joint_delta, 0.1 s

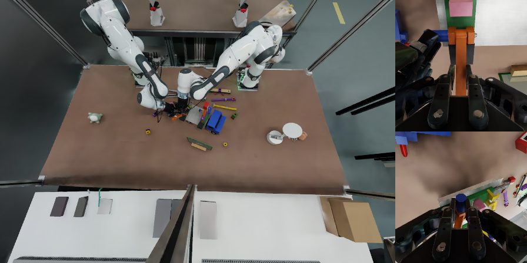R joints 24 15 11 -135 68 145 97, 384 -140 96, -15 60 -78, -81 37 44, 17. L joints -33 40 -30 -93 50 140 114, 428 -109 139, 35 -15 -92, 43 90 2, 16. Camera 877 25 1053, -31 0 -95, -2 100 0

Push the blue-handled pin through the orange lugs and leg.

R501503502503503500499483 L507513488520474480529484
